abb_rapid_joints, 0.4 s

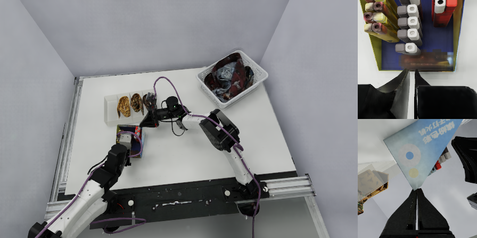R joints 38 132 82 42 -52 23, 350 154 106, -2 100 -10, -87 3 49, 0. L joints -31 42 17 -16 -20 -9, 221 237 63, 78 -7 -62, -16 -98 -10, 8. Camera -128 -1 987, 48 -3 -87, -9 -100 -2
T_ROB_R: MoveAbsJ [38.4,131.9,82.0,41.5,-52.2,22.6], vmax, fine, tool0;
T_ROB_R: g_MoveTo 0.0;
T_ROB_L: MoveAbsJ [-30.8,42.4,16.8,-15.7,-19.9,-9.4], vmax, fine, tool0;
T_ROB_L: g_MoveTo 7.8;

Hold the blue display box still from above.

T_ROB_R: MoveAbsJ [38.4,132.4,82.0,38.8,-52.2,22.1], vmax, fine, tool0;
T_ROB_L: MoveAbsJ [-30.8,42.6,16.4,-16.3,-19.9,-9.4], vmax, fine, tool0;
T_ROB_L: g_MoveTo 7.0;
